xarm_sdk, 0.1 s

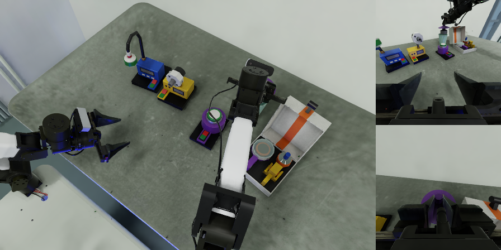R 628 -116 182, 87 10 -48, 12 -99 1, 18. L 275 146 110, 82 -46 -35, -49 -87 0, 83. Camera 80 -241 821, 40 29 -87, 59 -81 0
right.set_servo_cartesian([628.2, -115.8, 182.5, 179.1, -61.2, 7.8])
right.set_gripper_position(174)
left.set_servo_cartesian([274.7, 145.9, 109.6, 179.5, -69.4, -28.9])
left.set_gripper_position(799)

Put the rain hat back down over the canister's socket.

right.set_servo_cartesian([587.3, -86.3, 200.4, 180.0, -62.1, 11.3])
right.set_gripper_position(36)
left.set_servo_cartesian([274.7, 145.7, 109.6, 179.5, -69.4, -28.9])
left.set_gripper_position(808)
